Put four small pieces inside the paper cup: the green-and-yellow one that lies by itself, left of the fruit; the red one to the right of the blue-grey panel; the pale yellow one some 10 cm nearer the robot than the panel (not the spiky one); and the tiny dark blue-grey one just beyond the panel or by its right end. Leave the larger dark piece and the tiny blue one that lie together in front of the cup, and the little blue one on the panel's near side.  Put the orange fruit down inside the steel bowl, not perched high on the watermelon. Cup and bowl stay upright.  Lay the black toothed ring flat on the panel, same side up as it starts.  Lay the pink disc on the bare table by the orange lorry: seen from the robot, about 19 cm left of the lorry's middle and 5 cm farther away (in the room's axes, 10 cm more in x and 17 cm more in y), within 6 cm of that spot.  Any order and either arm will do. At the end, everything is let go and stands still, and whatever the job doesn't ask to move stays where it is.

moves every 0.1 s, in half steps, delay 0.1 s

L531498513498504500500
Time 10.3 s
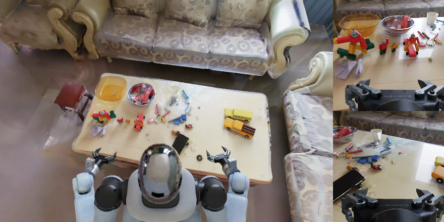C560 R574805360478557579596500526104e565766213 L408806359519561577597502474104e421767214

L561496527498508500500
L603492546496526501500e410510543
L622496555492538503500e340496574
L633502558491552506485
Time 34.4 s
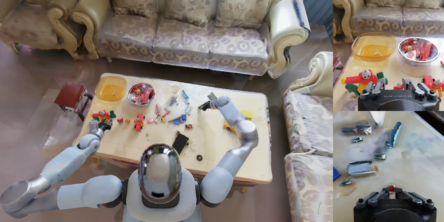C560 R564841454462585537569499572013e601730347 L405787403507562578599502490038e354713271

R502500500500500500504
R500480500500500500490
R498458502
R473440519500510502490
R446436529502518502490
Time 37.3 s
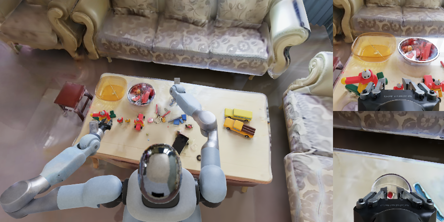C560 R518830488500581559600500500020e555739366 L405787403507562578599502490038e354713271

hold
hold
hold
R500470490
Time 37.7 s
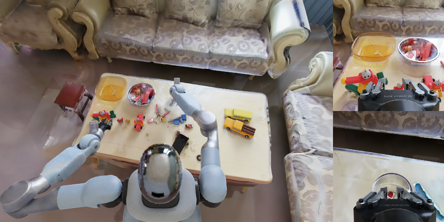C560 R518831487500581559600500500020e556738366 L405787403507562578599502490038e354713271

R500440478
R503426467500504500500
R503430457498510500500
R521460440494534503500
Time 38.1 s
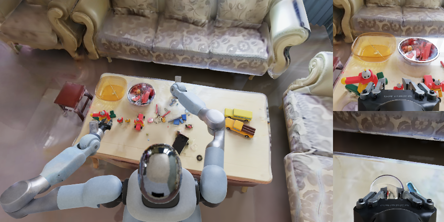C560 R520821484503581558600499497020e564734366 L405787403507562578599502490038e354713271

R545484430492558503500
R547514430490566504506
R549526439489566506506
R555540449489568508506
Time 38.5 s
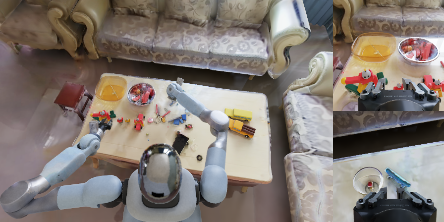C560 R529817469524584548590499456023e567735364 L405787403507562578599502490038e354713271

R566550457491570508500
R558556468493550505500
R547552480496532503500
R531532489498516500500
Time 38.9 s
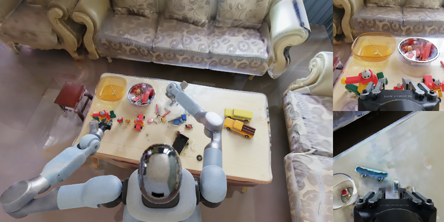C560 R538825461535588532567500426027e561740365 L405787403507562578599502490038e354713271

R509512494
hold
hold
hold
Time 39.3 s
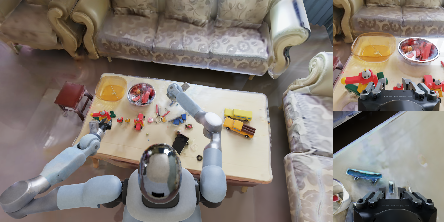C560 R542829460538588529562500421027e560742364 L405787403507562578599502490038e354713271

hold
R507522505500504500500
R514544510500506500500
R518556509
R524550508
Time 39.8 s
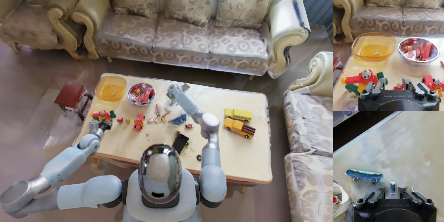C560 R542834462537588528560500420027e556743364 L405787403507562578599502490038e354713271

R519536507500504498495
R513526504500502500495
R506514501500500500486
R508508499500500498489
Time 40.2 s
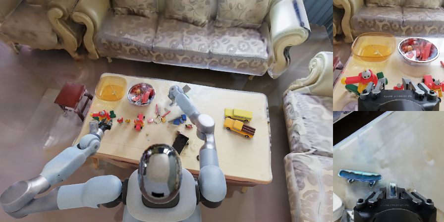C560 R545840463538588528559500419022e551746364 L405787403507562578599502490038e354713271

R504504501500500498489
R500504500500500500494
hold
hold
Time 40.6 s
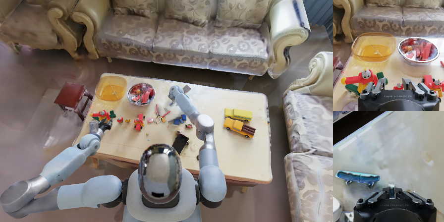C560 R545840463539588527559499419012e551746364 L405787403507562578599502490038e354713271

hold
R502502500500500500504
R500478500500500500490
R498454500
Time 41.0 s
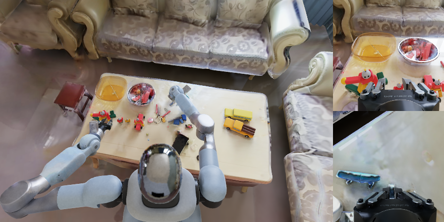C560 R545840463538588527559499419012e552746364 L405787403507562578599502490038e354713271

R480422515504476497490
R460408527505452495490
R446418529507440495490
R434430533509434494490
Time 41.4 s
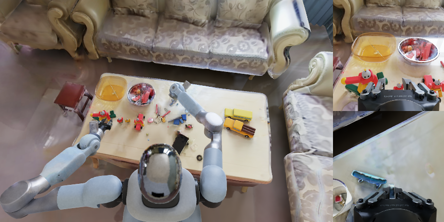C560 R542827466533587536575499433012e562740364 L405787403507562578599502490038e354713271

R432444533509432494490
R433450537510434496490
R434464541510440496490e518484497
R436474545510446496490e500488502
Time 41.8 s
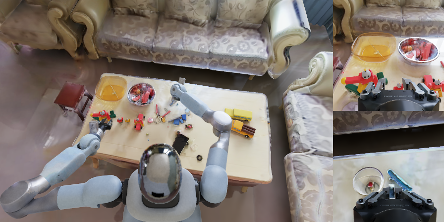C560 R528817474513583554597500476012e571735364 L405787403507562578599502490038e354713271

R448498539506464499490
R464510538504480497490
R483534535502490498490
R501552532
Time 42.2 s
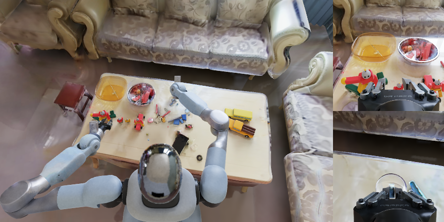C560 R518817481500581558600500500012e568734365 L405787403507562578599502490038e354713271

R516560524
R511550520
R509532519
R510524515
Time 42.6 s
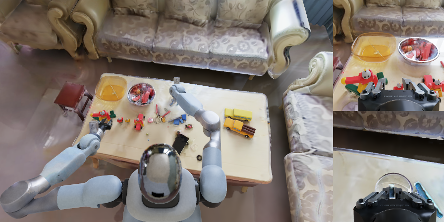C560 R517828486499581558600500502012e558739366 L405787403507562578599502490038e354713271

R510510511502502500514
R505502505500502500508
R503498504500500498505e492490503
R501496504
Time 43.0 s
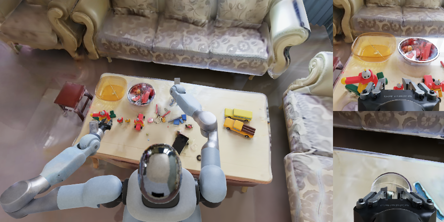C560 R518831487500581558600500500020e555740366 L405787403507562578599502490038e354713271

R501492506
R501492506
R500496502
hold
